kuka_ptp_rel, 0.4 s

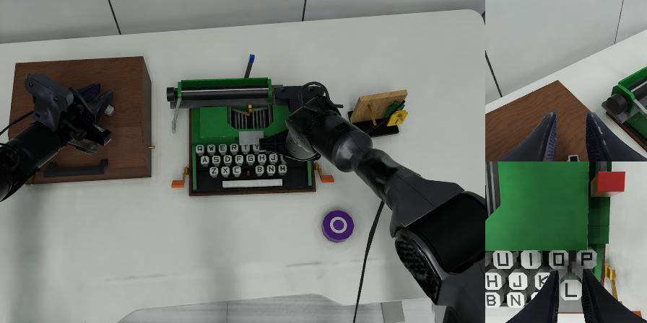R joints 29 114 -77 -9 47 34, 383 -140 69, 21 -1 -98, -3 -100 0, 15. L joints 3 107 -54 60 -40 -37, 469 193 163, 75 -55 -37, -59 -81 0, 20. Camera 23 -17 946, 37 -2 -93, -7 -100 0

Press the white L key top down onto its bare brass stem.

R: PTP_REL {A1 0.02, A2 0.56, A3 0.62, A4 -0.18, A5 -1.15, A6 0.27}
R: GRIP(0.0)
L: GRIP(20.7)
